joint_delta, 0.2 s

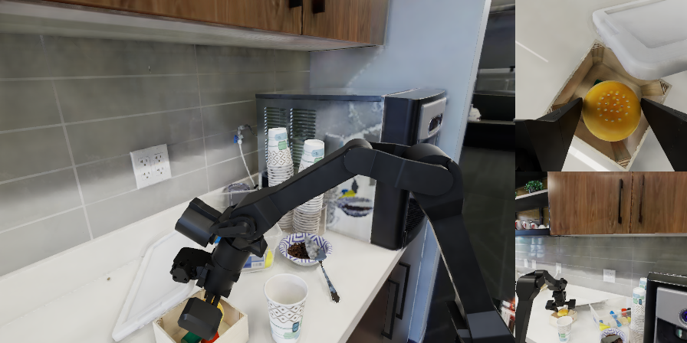R joints 25 114 80 -28 -1 -7, 429 201 86, 41 20 -89, 52 -85 5, 67. Camera 43 453 513, 64 -70 -32, -75 -66 -4

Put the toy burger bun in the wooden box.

R500523507512492499493
